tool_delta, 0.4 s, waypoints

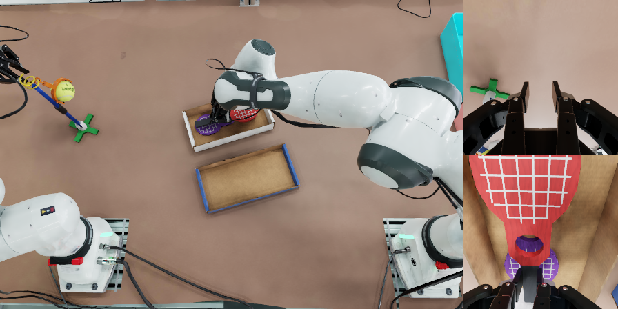R -107 989 480, -44 89 -14, 29 -1 -96, 21. L -760 891 608, 28 96 6, -6 -5 100, 34. Camera 1036, -4 94 33, 100 4 0

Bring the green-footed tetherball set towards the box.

R501501499500500500479 L526403506489474466500
